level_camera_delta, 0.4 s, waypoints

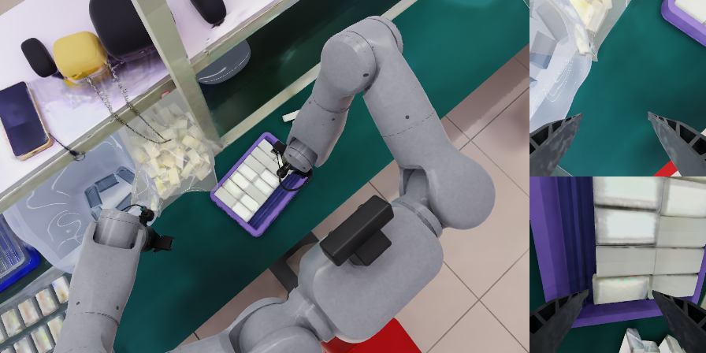R 75 1051 299, -14 98 15, -75 -21 63, 77. L -306 957 41, 0 100 0, 98 0 -19, 81. Camera 1089, 0 97 23, 100 0 0

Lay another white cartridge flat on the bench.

R492500506500500500499 L500500500500500500501
